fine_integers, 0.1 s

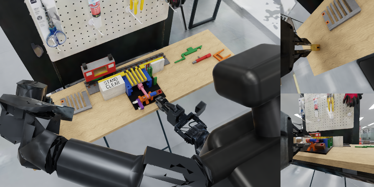R 405 -3 166, 96 26 -6, -6 0 -100, 22. L 518 492 165, 12 22 -97, -88 47 0, 16. Camera -75 335 1080, 50 -26 -83, -45 -89 0
40517,-331,16567,-13595,10567,-9842,2172,51839,49207,16496,-14942,24987,1893,1597

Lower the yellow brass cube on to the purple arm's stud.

40518,-352,16555,-13591,10563,-9863,2201,51777,49214,16369,-14963,24999,1897,1880
